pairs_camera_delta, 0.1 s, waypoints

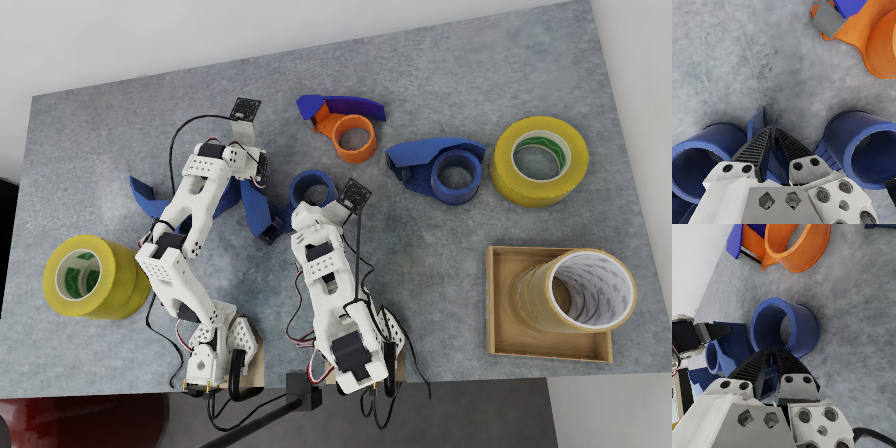R -28 -22 691, -11 -42 90, 78 52 34, 0. L -120 -95 734, 25 -2 97, 95 21 -25, 0. Camera 700, -19 -25 -95

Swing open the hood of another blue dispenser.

R: position x=+24 y=-33 z=-30 rotation rx=-0.3 ry=+3.4 rz=+6.5 | L: position x=+3 y=-3 z=-7
